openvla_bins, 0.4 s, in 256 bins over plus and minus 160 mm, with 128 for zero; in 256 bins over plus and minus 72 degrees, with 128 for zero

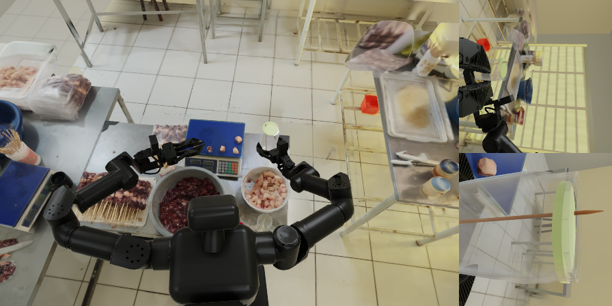R 192 -78 1489, -35 -63 69, 93 -32 18, 90. L -118 -37 1182, 93 -29 24, 38 78 -50, 13. Camera 1427, -1 -51 -86

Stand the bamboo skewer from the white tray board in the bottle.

168 125 183 128 140 147 133 128 127 127 128 128 128 37
